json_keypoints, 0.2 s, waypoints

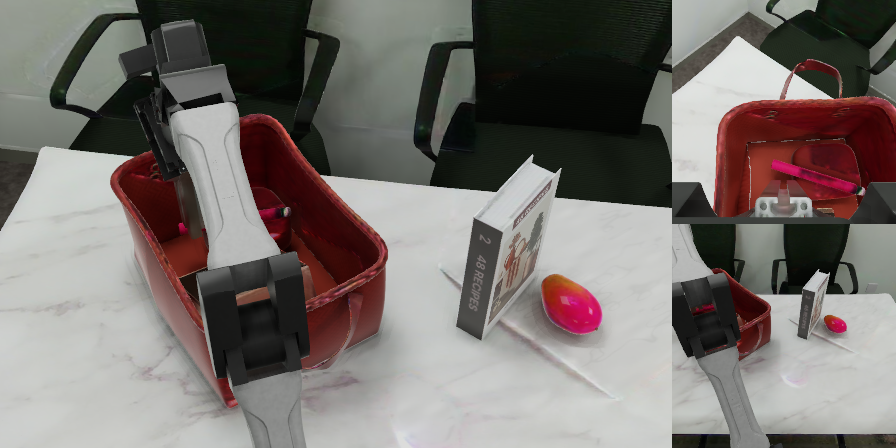R 544 73 228, 66 17 -73, 30 -95 5, 37. Camera -327 43 969, 70 -13 -70, -18 -98 0
{"arm": {"points": [465.2, 51.8, 315.9, 535.6, 99.7, 226.8, 553.0, 45.4, 229.5]}}

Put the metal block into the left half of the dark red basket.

{"arm": {"points": [471.4, 54.2, 308.6, 547.6, 88.4, 221.9, 554.1, 69.5, 222.5]}}
